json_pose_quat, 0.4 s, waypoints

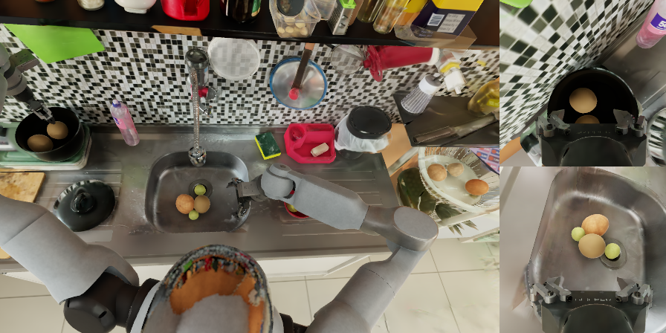R 399 60 134, 4 48 -88, 88 40 26, 95. L 463 718 303, 18 11 -98, -42 -89 -18, 84. Camera -2 -3 1113, 50 2 -87, 23 -97 11
{"right": {"position": [0.399, 0.060, 0.134], "rotation": [0.107, -0.501, -0.830, -0.222], "gripper": 0.095}, "left": {"position": [0.463, 0.718, 0.303], "rotation": [0.075, -0.969, 0.224, -0.076], "gripper": 0.084}}

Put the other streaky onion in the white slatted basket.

{"right": {"position": [0.380, 0.191, 0.080], "rotation": [0.176, -0.573, -0.752, -0.273], "gripper": 0.096}, "left": {"position": [0.461, 0.720, 0.303], "rotation": [0.078, -0.969, 0.224, -0.071], "gripper": 0.085}}
